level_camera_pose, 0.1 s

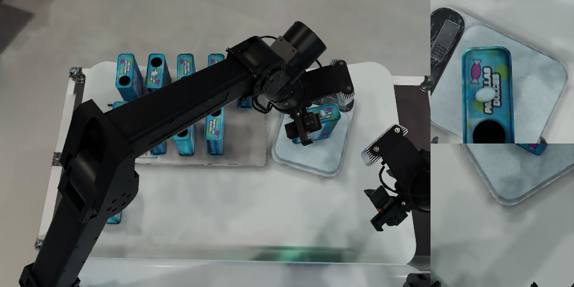R 254 697 189, -30 89 35, 77 1 64, 51. L 143 715 334, 47 88 8, 17 0 -98, 55. Camera 872, -4 93 36, 100 4 0
R563674297470589535577501564051 L536679334547588508517500402055

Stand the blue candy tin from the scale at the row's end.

L537681334547588508518499402055
